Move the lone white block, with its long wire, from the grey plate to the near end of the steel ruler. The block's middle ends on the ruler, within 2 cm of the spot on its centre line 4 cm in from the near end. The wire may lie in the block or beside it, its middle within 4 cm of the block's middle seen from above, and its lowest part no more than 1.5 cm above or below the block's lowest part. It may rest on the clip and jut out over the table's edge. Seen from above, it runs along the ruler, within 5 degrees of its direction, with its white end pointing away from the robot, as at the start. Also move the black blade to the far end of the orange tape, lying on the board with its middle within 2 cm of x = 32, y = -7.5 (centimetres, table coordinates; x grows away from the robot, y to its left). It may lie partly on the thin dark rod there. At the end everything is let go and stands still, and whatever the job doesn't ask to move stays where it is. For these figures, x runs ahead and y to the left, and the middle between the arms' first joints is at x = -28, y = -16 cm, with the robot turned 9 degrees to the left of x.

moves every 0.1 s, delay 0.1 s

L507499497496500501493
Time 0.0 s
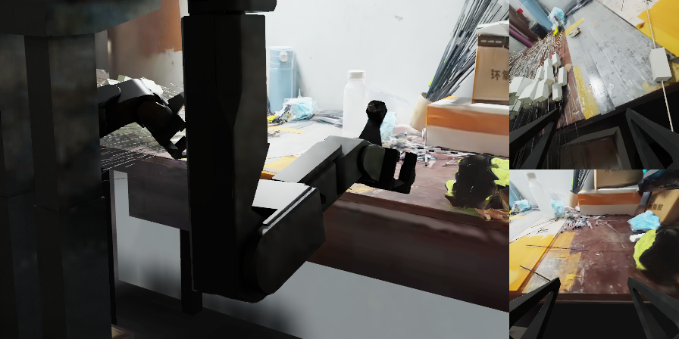C515 R557585557550537578584502446099e501583450 L463586619544561566555540427099e379577545

L514498494492501501492
L528492491489503499482
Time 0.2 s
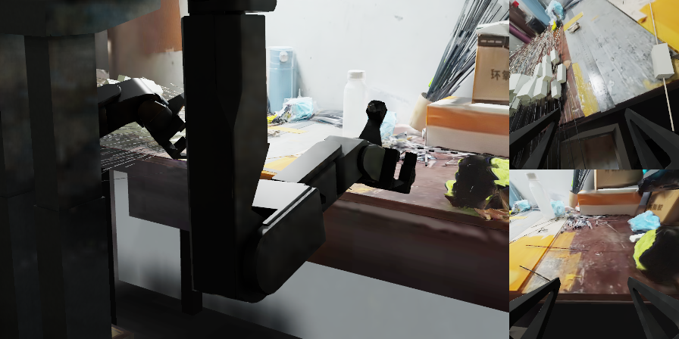C515 R557585557550537578584502446099e501583450 L463587618542565564555538426094e380577546

L533492488486503501487
L535495487485503501480
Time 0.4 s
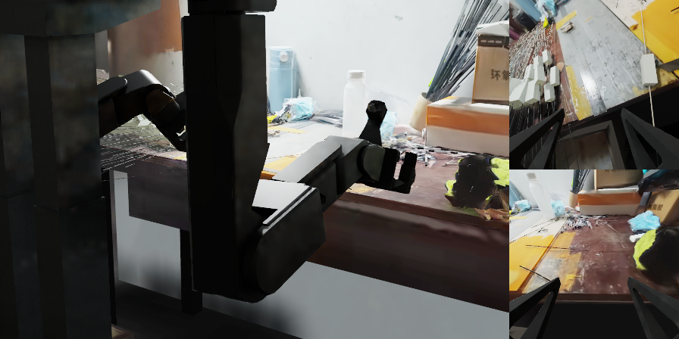C515 R557585557550537578584502446099e501583450 L468585616542570557555531422081e385578549

L535498489486503501488
L530505489486503502481
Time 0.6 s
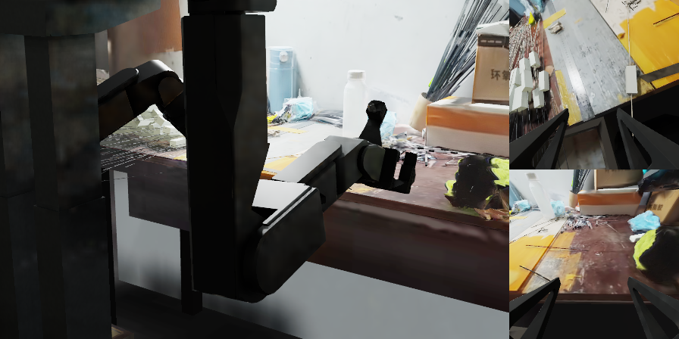C515 R557585557550537578584502446099e501583450 L474583614543576549553523419068e392578552

L528508489487503502488
L523509491489502502493
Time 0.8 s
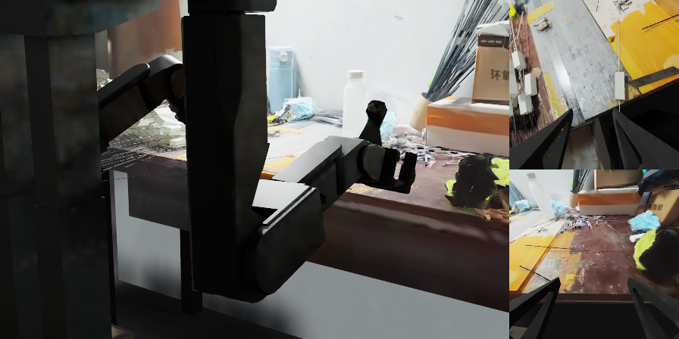C515 R557585557550537578584502446099e501583450 L480583612543581541552516416055e398578554

L516507494493502501500
L512507495494502501487e505496510
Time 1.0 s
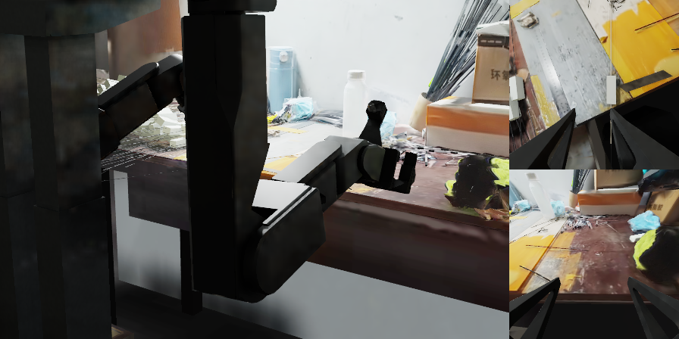C515 R557585557550537578584502446099e501583450 L483584611542583536551511414051e402578555

L511508495494502501487e502495512
L510509497496502503493
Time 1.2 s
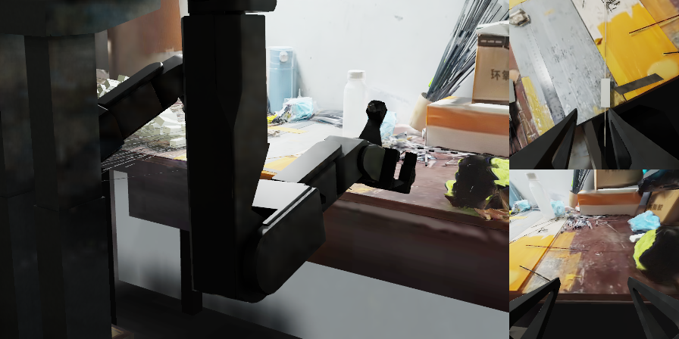C515 R557585557550537578584502446099e501583450 L486584609544584532550506414041e404577556

L505508499496501503500
L506508497496501502500
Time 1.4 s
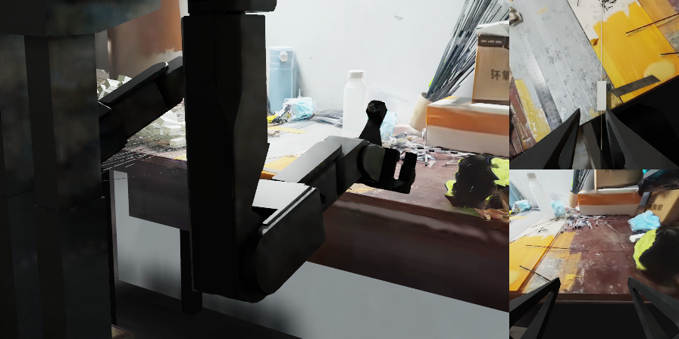C515 R557585557550537578584502446099e501583450 L487585609543586529549505413037e405577557

L508507496496501501500
L510507495495501501500e502494512
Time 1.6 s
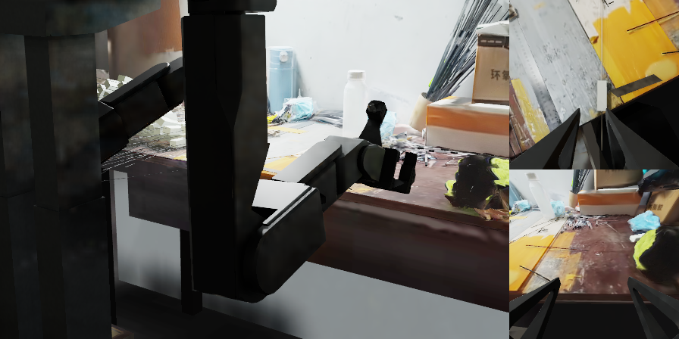C515 R557585557550537578584502446099e501583450 L488586609542586528549504413038e405576558

L510506495495501501500e500493514
L503505500499502503500
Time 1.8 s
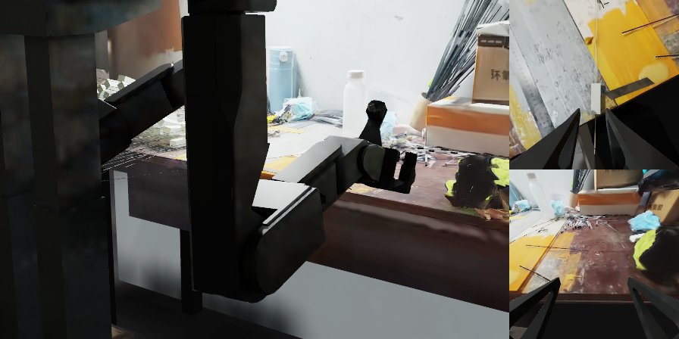C515 R557585557550537578584502446099e501583450 L491586607543587524549499413038e406576559

L498505503
L498506501
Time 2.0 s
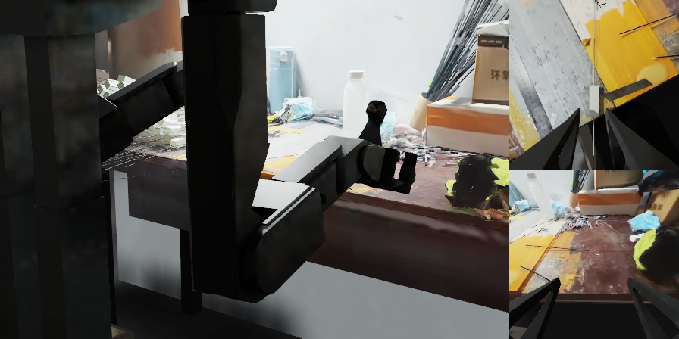C515 R557585557550537578584502446099e501583450 L491586607543587523549500413038e406575561

L499505501
L499505501
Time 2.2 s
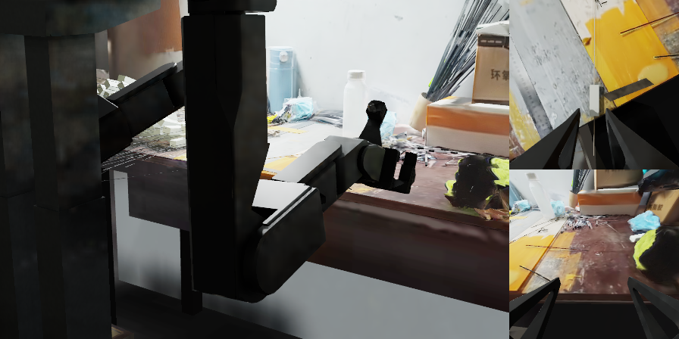C515 R557585557550537578584502446099e501583450 L491586607542588523549500413038e406575561

L499504501
L499503501
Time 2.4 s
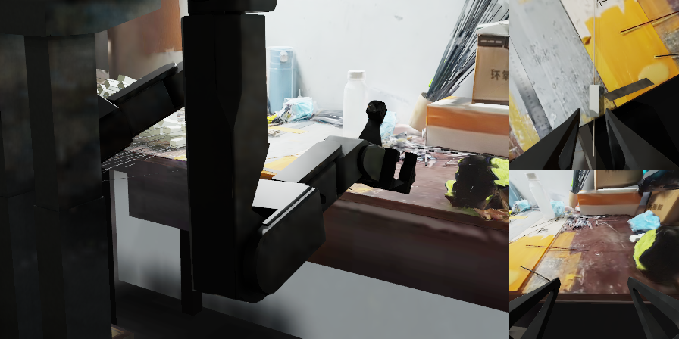C515 R557585557550537578584502446099e501583450 L491587607542588523549500413038e406575561

hold
hold
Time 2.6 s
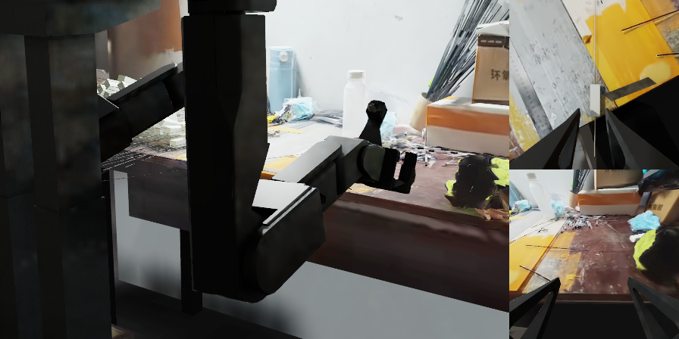C515 R557585557550537578584502446099e501583450 L491587607541588523548500413038e406575561

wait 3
L500503500
L500506500
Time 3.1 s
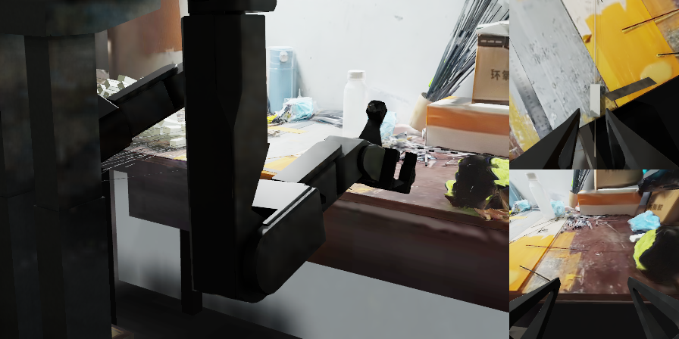C515 R557585557550537578584502446099e501583450 L491588607541588523548500412038e406575562

L499508500
L499509499e492497505
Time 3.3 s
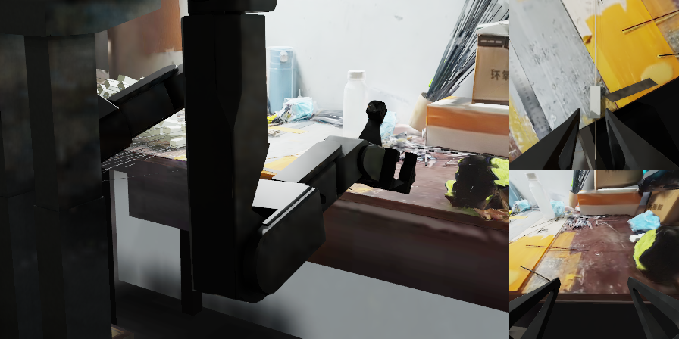C515 R557585557550537578584502446099e501583450 L491588608542588523548500413038e406575562

L499510499e491496507
L497510500
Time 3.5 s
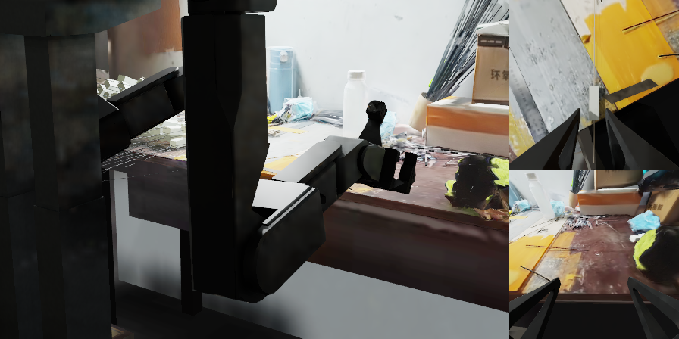C515 R557585557550537578584502446099e501583450 L491590607542588523548499412038e405574563

L500507501
L501507499
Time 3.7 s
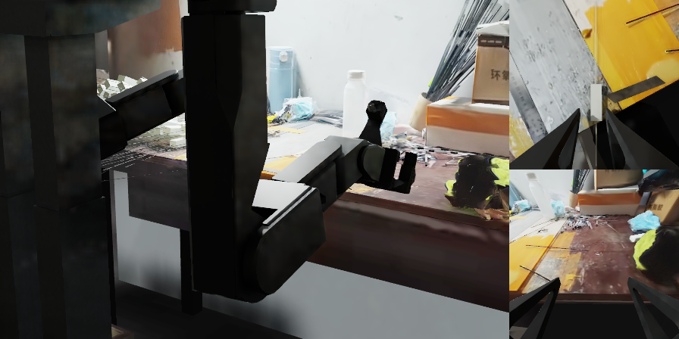C515 R557585557550537578584502446099e501583450 L491591608541588523548500412038e403574563

L500508498
L500509498e494497505
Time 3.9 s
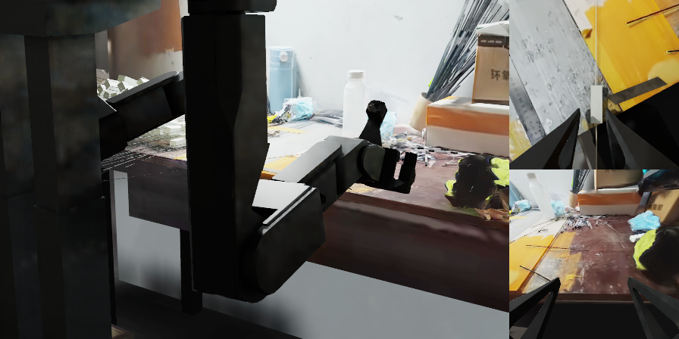C515 R557585557550537578584502446099e501583450 L491592608542588523548500412038e403574564

L500510498e493496506
L497510499
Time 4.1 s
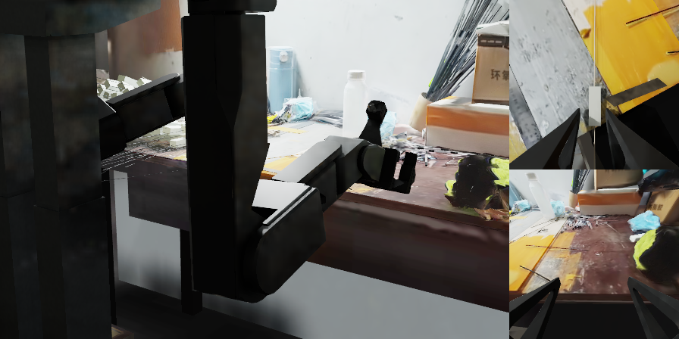C515 R557585557550537578584502446099e501583450 L492594608542588522548499412038e402573564

L499507501
L499508500
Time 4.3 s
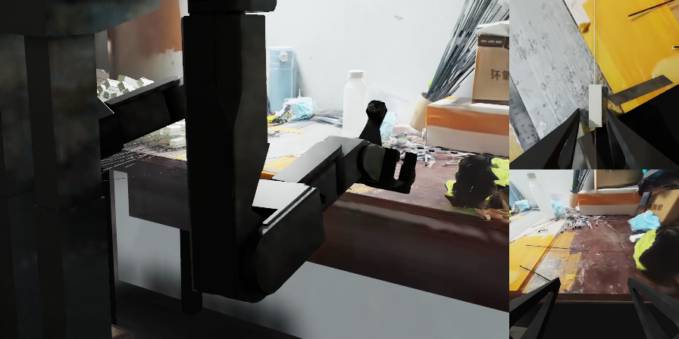C515 R557585557550537578584502446099e501583450 L491595608542588523548500412038e401573565

L500500500500500500500
L500500500
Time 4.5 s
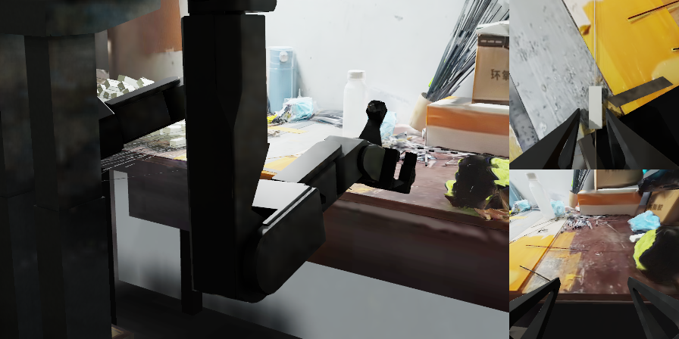C515 R557585557550537578584502446099e501583450 L492595608543587523548500412038e401573565

hold
hold
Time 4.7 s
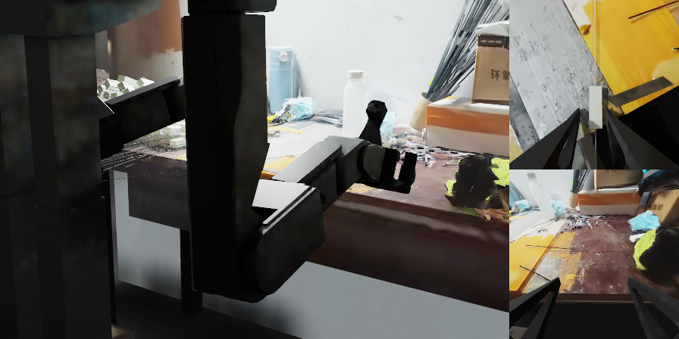C515 R557585557550537578584502446099e501583450 L492595608542588523548500412038e401573565

L500500500500500500471
L500500500500500500471
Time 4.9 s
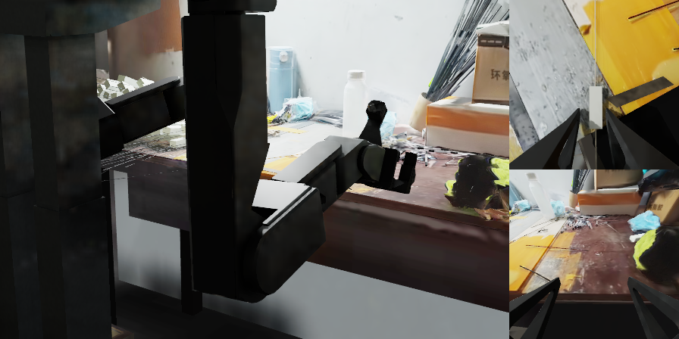C515 R557585557550537578584502446099e501583450 L492595608542588523548500412032e402573565

L500500500500500500484
L500500500500500500495
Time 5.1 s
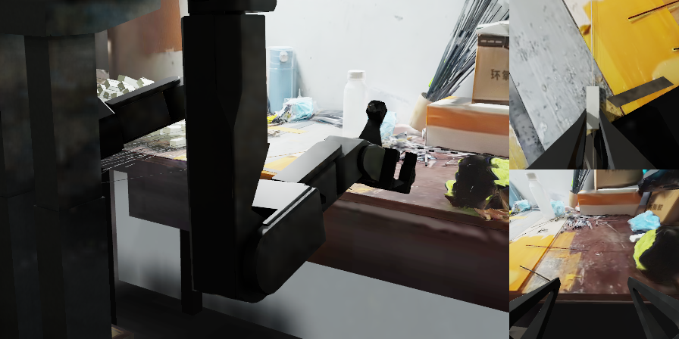C515 R557585557550537578584502446099e501583450 L492595608542588523548500412015e402573565

L500500500500500500494
L500500500500500500494
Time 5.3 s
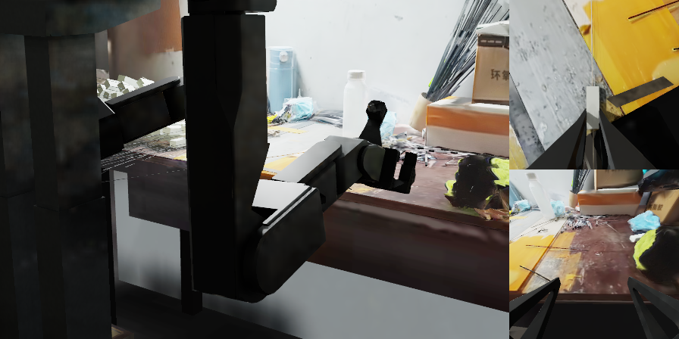C515 R557585557550537578584502446099e501583450 L492595608542588523548500412015e402573565

L500493500500500499504
L500486500
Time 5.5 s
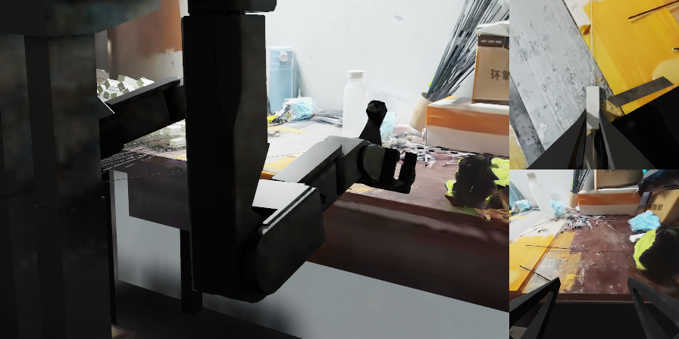C515 R557585557550537578584502446099e501583450 L492595608542588523548500412015e402573565

L501475500
L503466501
